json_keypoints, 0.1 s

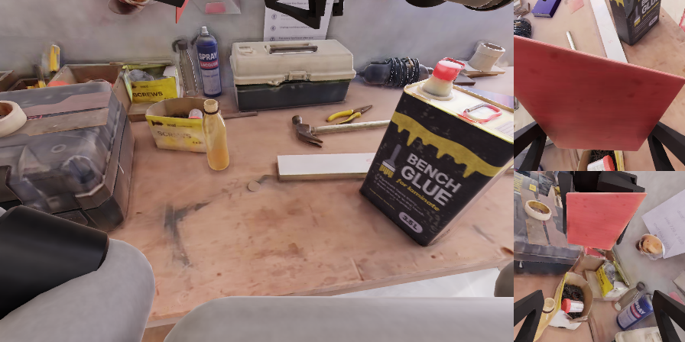R 503 31 379, 26 95 -15, 85 -15 50, 89. L 524 166 368, 5 -78 -63, -94 17 -29, 82. Base. Camera 64 59 439, 70 0 -71, 0 -100 0
{"right": {"points": [471.9, -83.7, 397.7, 456.4, 39.0, 352.1, 549.5, 22.5, 406.3]}, "left": {"points": [517.7, 259.1, 443.5, 475.7, 175.0, 353.3, 571.3, 157.2, 382.5]}, "base": [0.0, 0.0, 0.000]}

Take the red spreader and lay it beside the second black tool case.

{"right": {"points": [472.4, -84.3, 396.6, 456.4, 38.2, 350.1, 550.6, 21.8, 404.6]}, "left": {"points": [515.4, 270.3, 447.4, 492.8, 194.1, 352.5, 551.1, 183.6, 366.6]}}
